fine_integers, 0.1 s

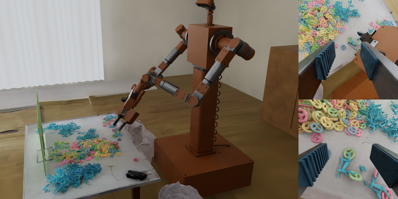R 626 -78 79, 67 10 -73, 33 -93 17, 59. L 597 18 234, 37 -42 -83, -50 -84 21, 37. Camera 1023 1679 930, -32 -88 -34, -94 34 0
62563,-7797,7922,28275,5912,11321,5909,59720,1788,23406,26373,-6460,6850,3705

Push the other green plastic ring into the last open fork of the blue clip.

done
